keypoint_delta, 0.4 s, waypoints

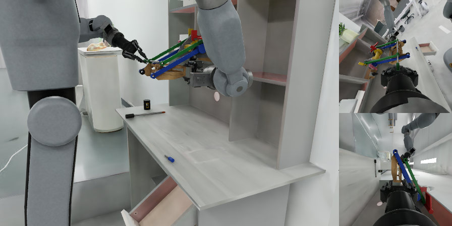R 57 125 994, -40 2 91, 2 -100 3, 41. L -100 98 1136, 74 49 -45, -64 71 -28, 15. Camera 410, 0 28 96, 100 0 0

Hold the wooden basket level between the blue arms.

R500500500500459502498541500 L494493493512496518493518510
